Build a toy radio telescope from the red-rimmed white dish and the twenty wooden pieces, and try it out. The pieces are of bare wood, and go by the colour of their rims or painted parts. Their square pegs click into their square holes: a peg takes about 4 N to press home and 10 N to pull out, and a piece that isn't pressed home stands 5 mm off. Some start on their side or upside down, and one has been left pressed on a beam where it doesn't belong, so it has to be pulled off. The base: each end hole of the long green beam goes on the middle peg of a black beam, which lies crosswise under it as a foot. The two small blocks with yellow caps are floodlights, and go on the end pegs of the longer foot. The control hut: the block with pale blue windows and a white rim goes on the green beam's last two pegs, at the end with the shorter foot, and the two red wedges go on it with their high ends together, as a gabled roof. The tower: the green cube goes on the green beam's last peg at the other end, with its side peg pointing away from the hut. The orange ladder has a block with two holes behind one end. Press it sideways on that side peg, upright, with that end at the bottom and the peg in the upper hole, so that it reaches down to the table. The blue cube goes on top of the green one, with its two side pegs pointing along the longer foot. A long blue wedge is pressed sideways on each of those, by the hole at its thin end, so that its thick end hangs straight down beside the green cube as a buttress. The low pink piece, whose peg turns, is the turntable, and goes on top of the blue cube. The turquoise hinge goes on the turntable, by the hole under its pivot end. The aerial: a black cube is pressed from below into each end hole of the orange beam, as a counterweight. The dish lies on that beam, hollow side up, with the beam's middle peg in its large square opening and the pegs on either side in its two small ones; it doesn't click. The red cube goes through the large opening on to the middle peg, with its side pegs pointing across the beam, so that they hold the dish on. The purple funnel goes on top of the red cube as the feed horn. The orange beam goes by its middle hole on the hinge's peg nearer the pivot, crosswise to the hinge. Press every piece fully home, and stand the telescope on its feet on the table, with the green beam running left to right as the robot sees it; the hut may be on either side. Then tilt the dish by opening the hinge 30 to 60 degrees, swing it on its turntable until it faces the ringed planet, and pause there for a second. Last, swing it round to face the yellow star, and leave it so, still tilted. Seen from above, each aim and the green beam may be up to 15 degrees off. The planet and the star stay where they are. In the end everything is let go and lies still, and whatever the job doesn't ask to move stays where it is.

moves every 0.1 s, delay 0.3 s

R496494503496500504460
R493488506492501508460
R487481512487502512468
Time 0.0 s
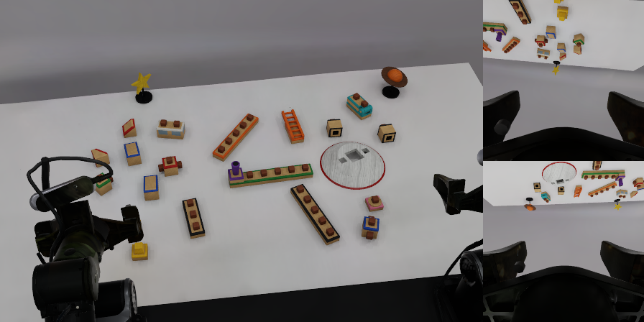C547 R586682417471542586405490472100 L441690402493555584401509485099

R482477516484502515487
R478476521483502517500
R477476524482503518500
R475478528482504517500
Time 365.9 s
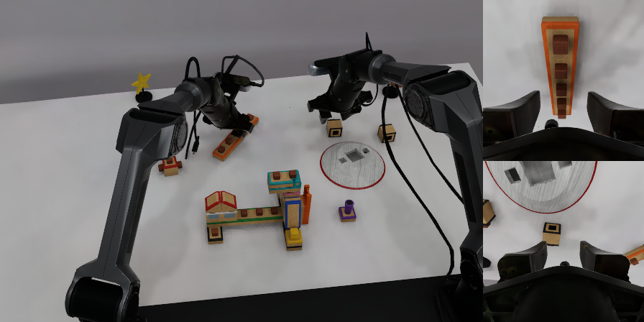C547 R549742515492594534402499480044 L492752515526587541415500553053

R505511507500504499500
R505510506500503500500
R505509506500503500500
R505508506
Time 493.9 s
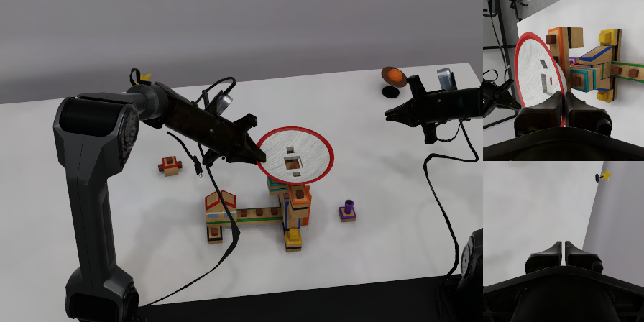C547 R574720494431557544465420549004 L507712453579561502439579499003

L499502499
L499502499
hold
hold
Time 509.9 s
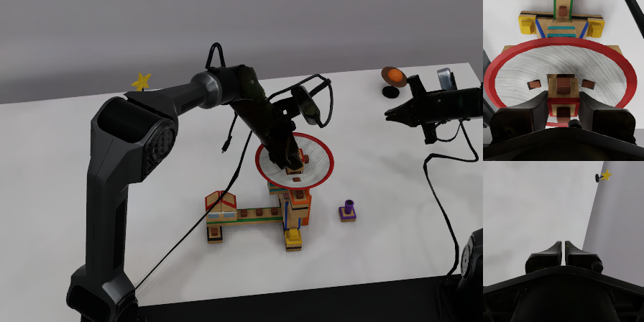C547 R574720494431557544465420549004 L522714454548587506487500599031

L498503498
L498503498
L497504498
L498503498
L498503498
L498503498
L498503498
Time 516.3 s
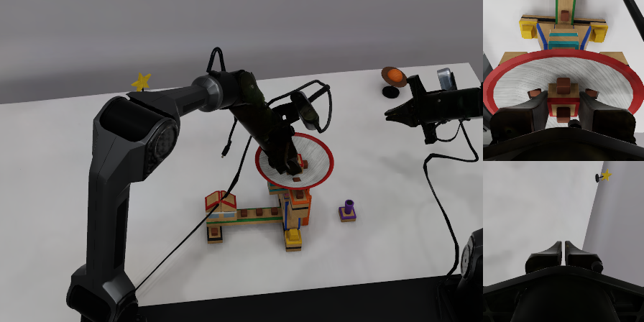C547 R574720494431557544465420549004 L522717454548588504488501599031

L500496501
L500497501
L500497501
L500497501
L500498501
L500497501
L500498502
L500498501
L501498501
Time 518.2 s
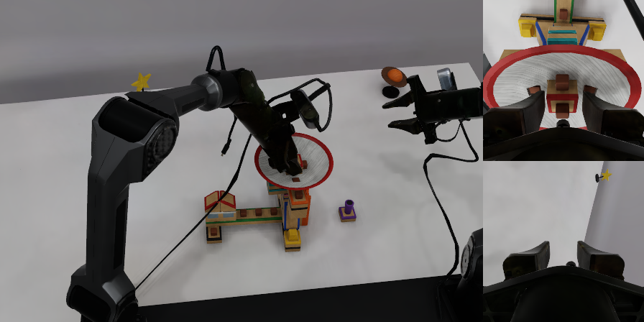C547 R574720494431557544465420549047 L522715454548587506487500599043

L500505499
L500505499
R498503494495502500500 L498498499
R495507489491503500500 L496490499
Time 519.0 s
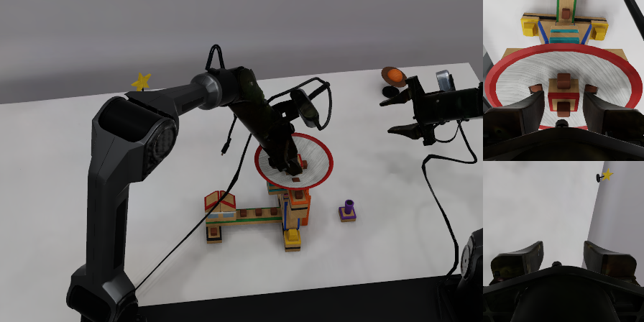C547 R572722492431560541467424556053 L522714453548587504488503599043

R493513478484505499500 L463481496500494500500
R494513479485505499500 L459492493499494500500
R495512480486505499500 L457498491499495500500
R494512479486505499500 L456501490499495499500
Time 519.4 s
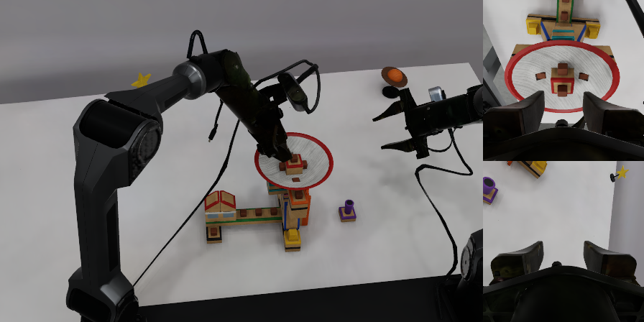C547 R568727484433567532471437572053 L513704453549587507484501599043

R494512479485505499500 L456504491499495498500
R494512479485505499500 L456505491499495498500
R494513479485505499500 L457507490499495498500
R494513479485505499500 L458508490499495499500
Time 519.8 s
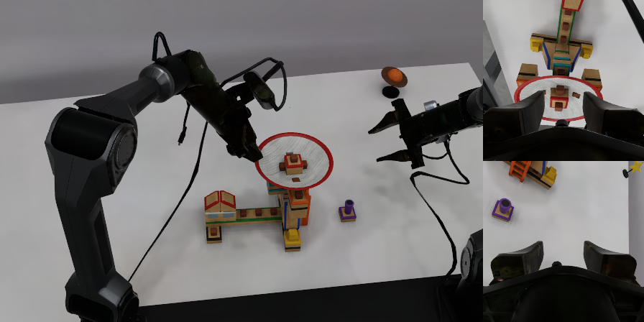C547 R566730479434571524475449582053 L499704451549586509477503597043

R494514478484505499500 L458509490499495499500
R494515477484505499500 L458509490499495499500
R493517477483505499500 L458510490499496498500
R493517476483505499500 L459511490499496498500
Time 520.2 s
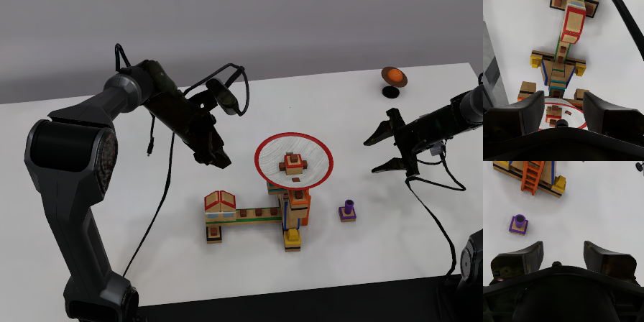C547 R563733473435574516479462590053 L484706448550586511470505595043

R493517476483505499500 L460512490499496498500
R493516476483505499500 L461515490499496499500
R494515477484505499500 L465515490499496499500
R495513479486504499500 L470515490499497499500
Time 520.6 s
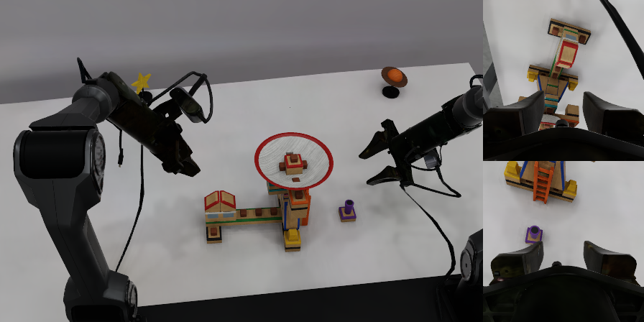C547 R561737468436576507483477596053 L470710446551585514464507593043

R495511481488503500500 L476513491499498499500
R497508485491502500500 L486509493
R497509487493501500500 L490509494498500499500
R496510488494501500500 L492510493498499498500
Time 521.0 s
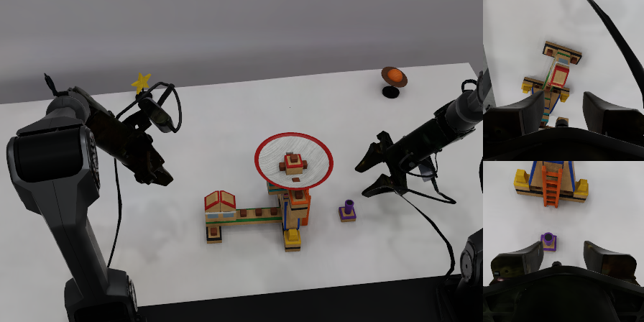C547 R559740463436577500488490599053 L458714444551584517459507591043

R496511488494501500500 L492511493497499498500
R496510490494501500500 L493510493
R497509492495502500500 L494509494
R498508493496502500500 L495509494
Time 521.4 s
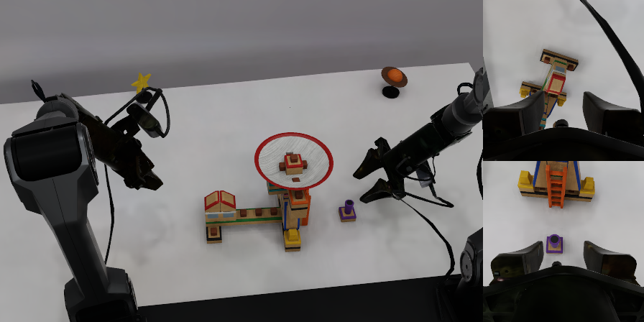C547 R557742461436577497488494599053 L454716444551584517457508590043

R498508494496502500500 L495509494498500499500
R498509493496502499500 L495508494
R499507494497502499500 L497507495
R500505495497502499500 L499505495
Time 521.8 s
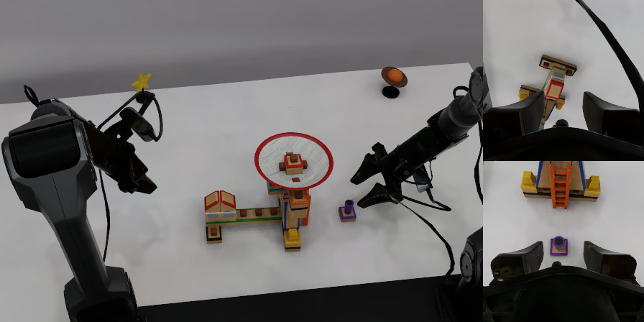C547 R556744460436577495488497599053 L452718443551584517457508590043

R501504496498502499500 L501504495
R501504496 L502504495
R501504496 L502503496
R501504496 L502503496
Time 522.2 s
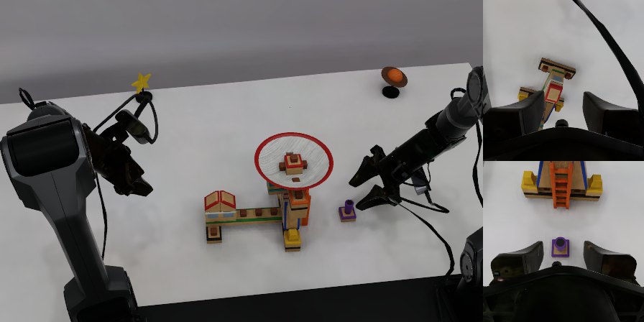C547 R556745459436577494488498599053 L450719443551584517456508590043

R501503496 L502503497
R500502498 L502502497
L501501498
hold
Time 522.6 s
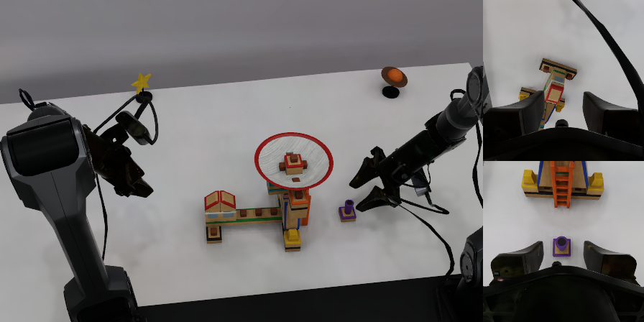C547 R556746458437577494489499599053 L451719442552584516457509590043

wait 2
R496509499499501501500
R493515499
R491519499
R494512500
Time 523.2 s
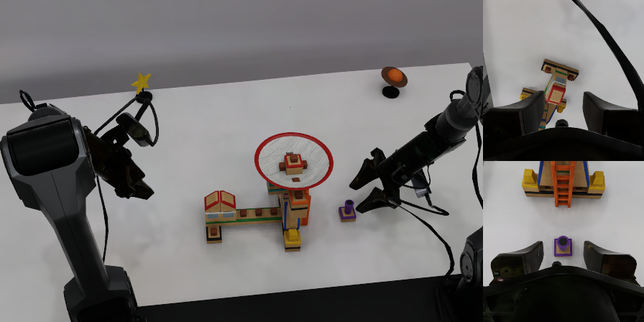C547 R556747458437577494490500600053 L451719442552584516457510590043

R496510501
R496509501
R496510501
R496509501
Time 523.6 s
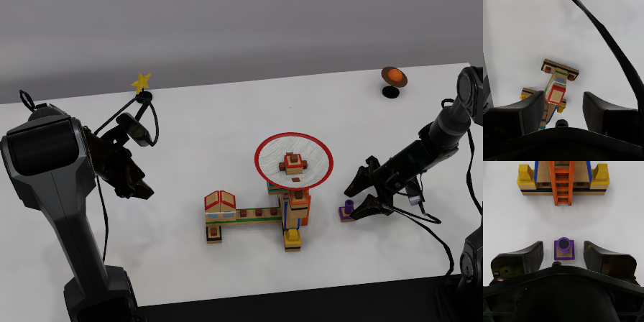C547 R554752458436577493492502600053 L451719442552584516457510590043

R497507501
R497507502
R497507502
R497506502
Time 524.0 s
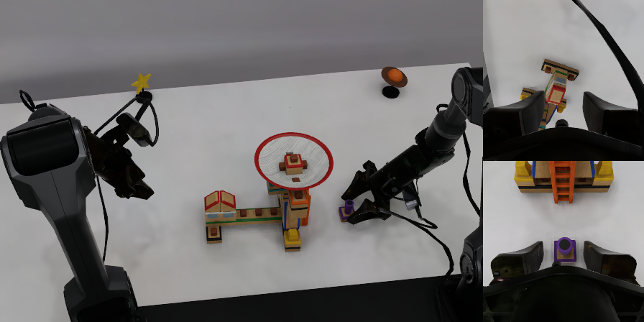C547 R552755457436577493492502600053 L451719442552584516457510590043

R498503503
R499500503
R500499503
R500499503
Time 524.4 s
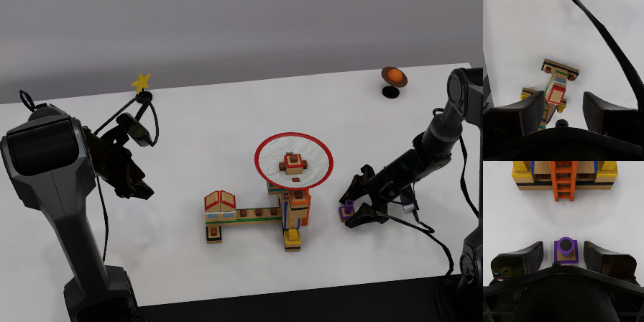C547 R552757457436577493492502600053 L451719442552584516457510590043

R500499503
R500499503
R500499503
R500499503
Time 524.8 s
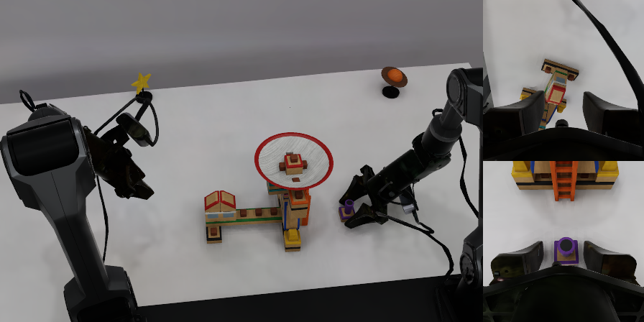C547 R552757457436577493491502600053 L451719442552584516457510590043

R500499502
hold
hold
hold
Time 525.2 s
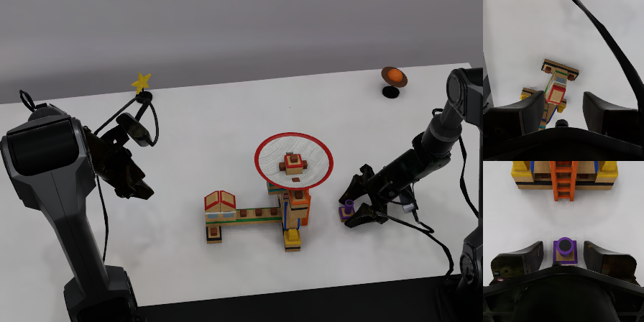C547 R552757457436577493491501600053 L451719442552584516457510590043

R499500501500500501460
R500500501500500501460
R499500500500500501460
R499500499499500500471
R499500498499500500471
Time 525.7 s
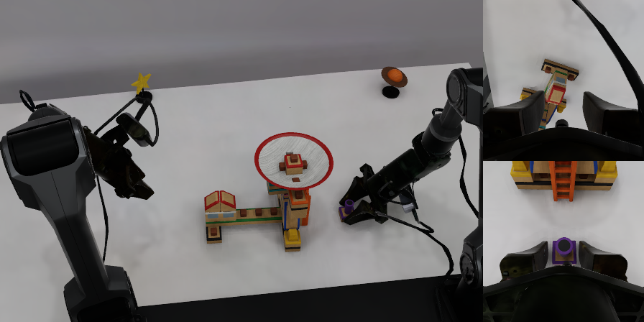C547 R552757458436577493490500600031 L451719442552584516457510590043

R499500499499500500471
R500485500
R499470500500500501490
R497457503503499501490
R495452504506499502490
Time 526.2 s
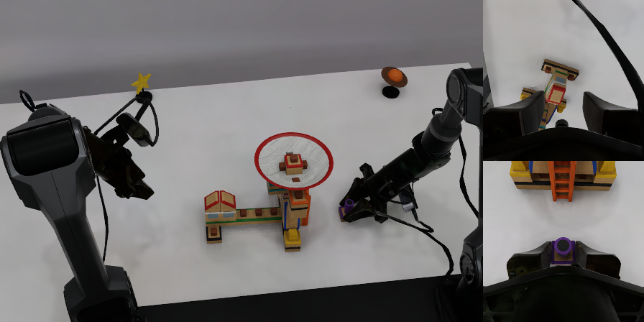C547 R552757458436577494491501600031 L451719442552584516457510590043

R494453504508499502490
R496467502505499501490
R495467499506498501490
R494464498507498502490
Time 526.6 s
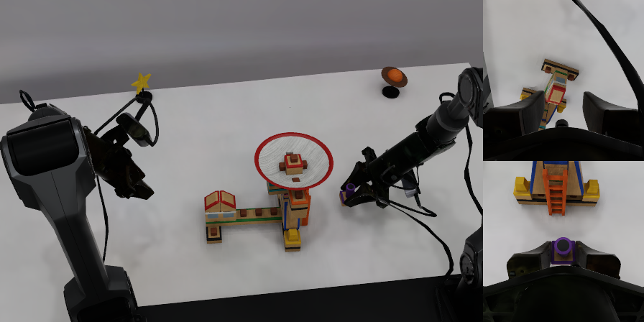C547 R551743461435576499492494599031 L451719442552584516457510590043

R492456500510498502490
R494467498507499502490
R493467496506499502490
R493464495507498502490
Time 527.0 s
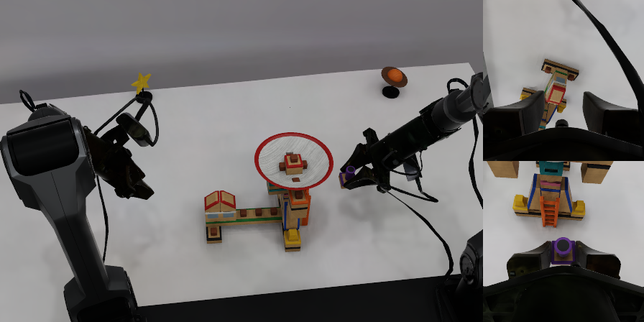C547 R549731463434575506491485598031 L451719442552584516457510590043

R491457494509498503490
R493468494507498502490
R492467493506498502490
R491464492506498502490
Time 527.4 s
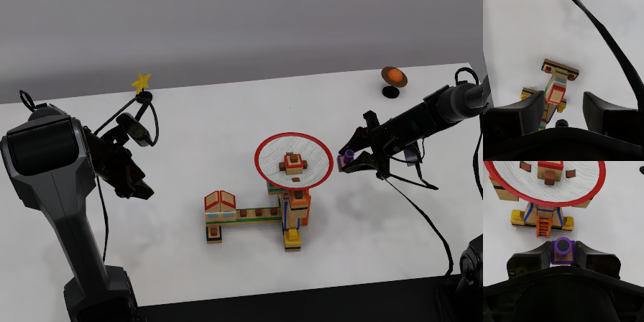C547 R547720463432572512491476597031 L451719442552584516457510590043

R489457491508498503490
R492466494506498502490
R490466492505498502490
R489464490505498502490
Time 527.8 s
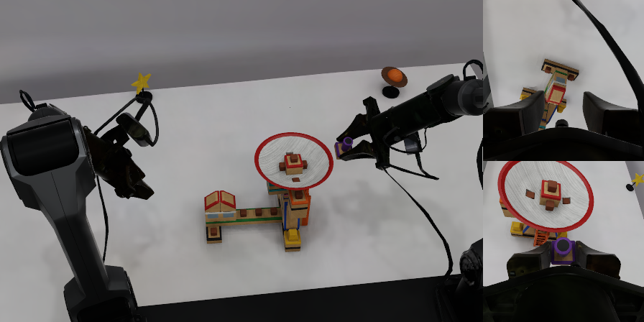C547 R544709461429569516491469595031 L451719442552584516457510590043

R486458487505498503490
R490467489504498502490
R489468488502498502490
R487467485
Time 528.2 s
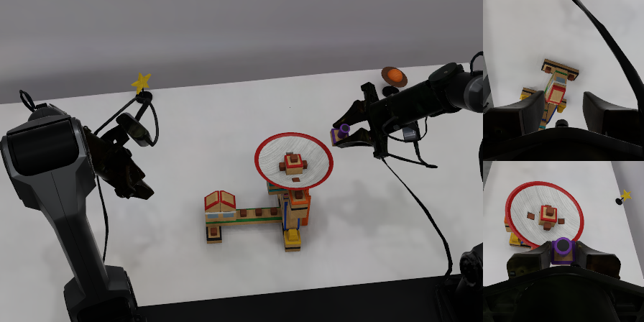C547 R540698458427566518491464593031 L451719442552584516457510590043

R484461482500498502490
R488469486
R483475487494499500490
R475478486489499498490
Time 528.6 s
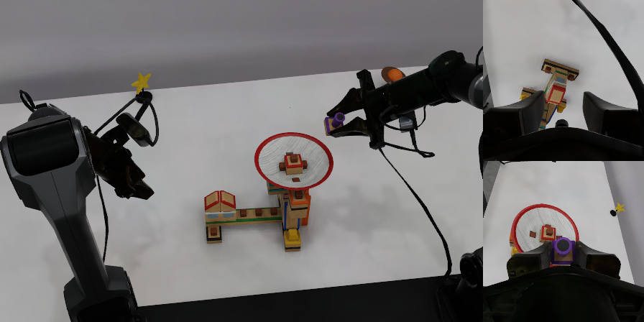C547 R536688455425564517490463592031 L451719442552584516457510590043

R472496493484500494490
R474518501481501491490
R484524505485501492490
R488530506487501493490
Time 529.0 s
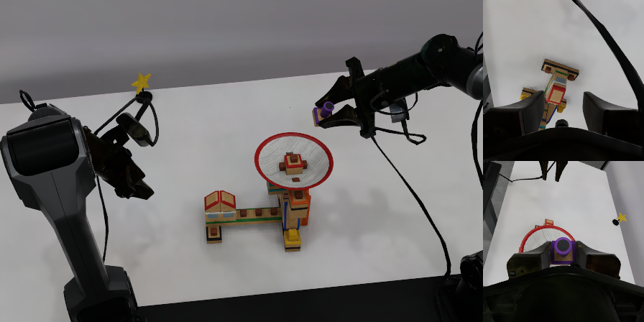C547 R528680451425566510489472595031 L451719442552584516457510590043

R490530506490501494490
R490531507491501494490
R491528506492501494490
R494522505495501496490
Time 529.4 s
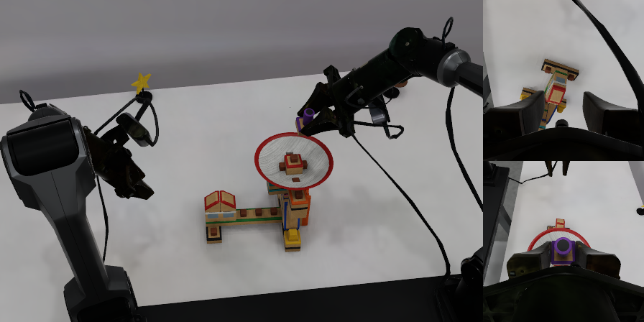C547 R523690453431572499488490599031 L451719442552584516457510590043

R497517504498501497490
R498514503
R499512502
R499512502500500499490
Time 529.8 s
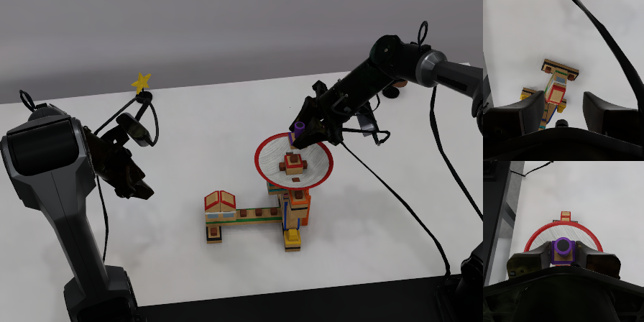C547 R521698454435576492487499599031 L451719442552584516457510590043

R499512501
R499511501
R499511501
R499508501
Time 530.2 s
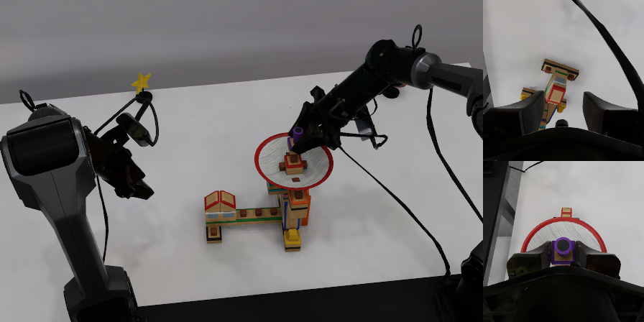C547 R521702454436576491487500599031 L451719442552584516457510590043

R499505501
R499503501
R499502501
R499502501
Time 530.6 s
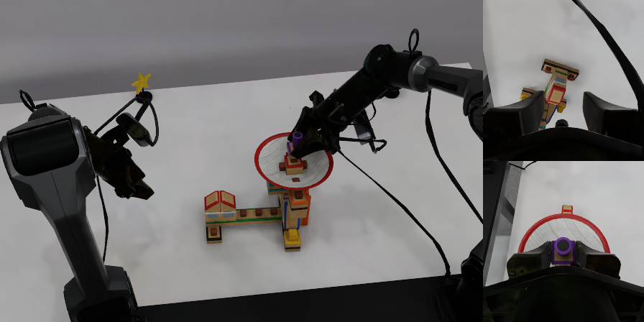C547 R521704454436576491487501599031 L451719442552584516457510590043

hold
hold
hold
hold
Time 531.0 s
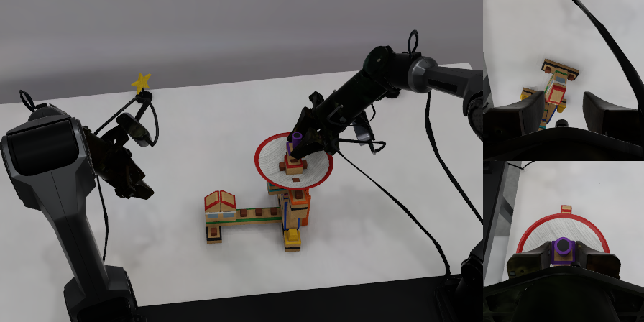C547 R520705454436576492487500599030 L451719442552584516457510590043

R500502499499500500490
R499504498
R499504498
R500503499
hold
R500502500
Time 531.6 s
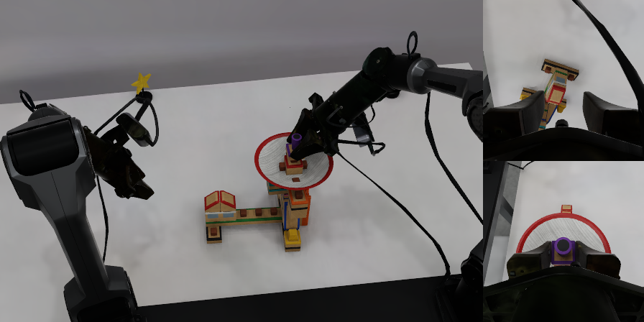C547 R520706454436576491487501599031 L451719442552584516457510590043

R500502500
R500503500
R501503500
R501503500
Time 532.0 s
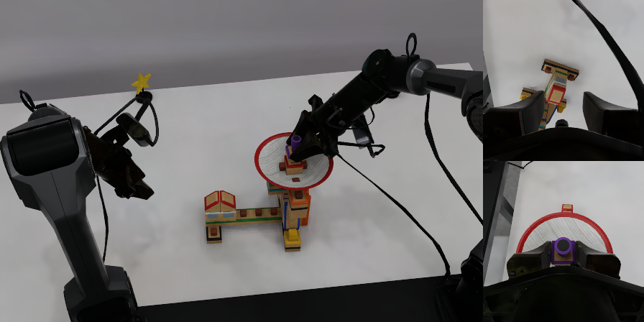C547 R520706454436576491487501599031 L451719442552584516457510590043

R501502500
R501502500
R501502499
R501502499
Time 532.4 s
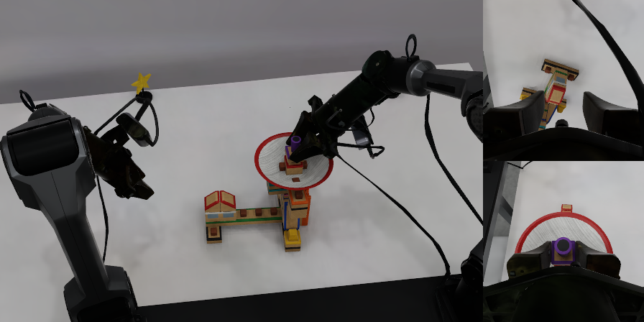C547 R520707454436576492488500599031 L451719442552584516457510590043

hold
hold
hold
R500503500
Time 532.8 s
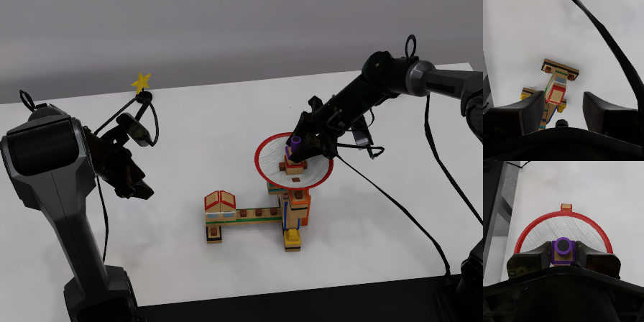C547 R520707454436576492488500599031 L451719442552584516457510590043

R500505501
R503517498498500497490
R506527495496499495490
R508531494495497493490
R510535492494494492490
R510531492494498492490
R509530493494503493490
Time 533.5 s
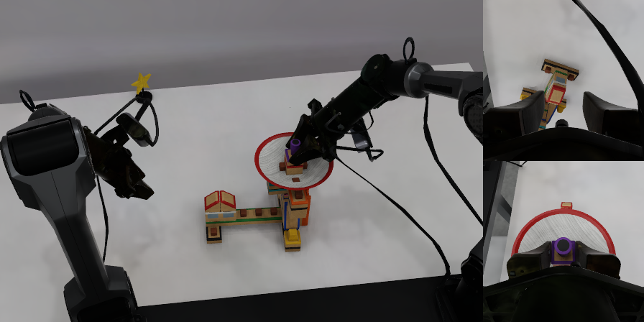C547 R520709454436576492488501599031 L451719442552584516457510590043

R506520495496502495490
R503508498499500498490
R501501499500500499490
R500494499500500500490
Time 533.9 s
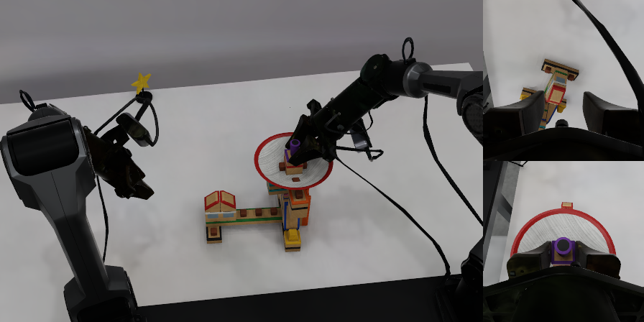C547 R520709454436576491488501599031 L451719442552584516457510590043

R500495499
R501496499
R501496500
R500496500
R500497500
R501496500
R500496501
R500497501
R500497500
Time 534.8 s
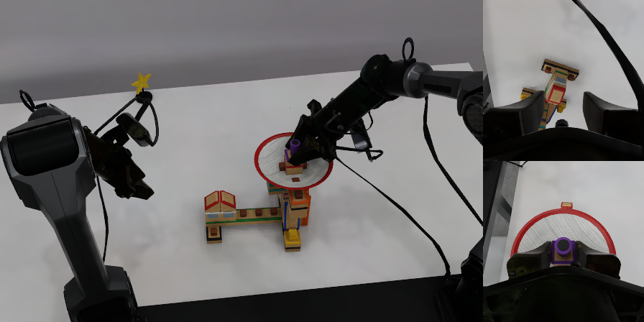C547 R520709454436576491488501599031 L451719442552584516457510590043

R500497500
R500497500
R500497500
R499498500
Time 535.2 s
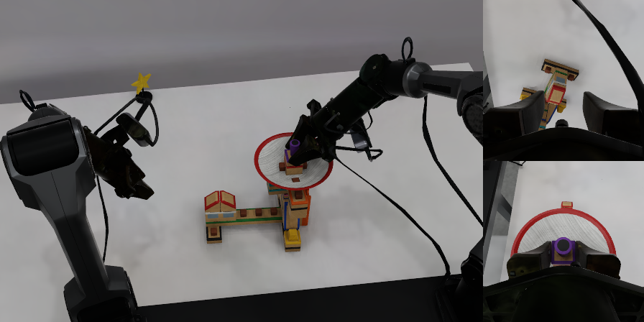C547 R520709454437577491487501599031 L451719442552584516457510590043

R499498500
R499498500
R499498500
R499498500
R499498500
hold
R499498500
hold
R500498500501500501514
R500498500501500501514
R500499500501500501512
R500503500
R501506500
R501506500
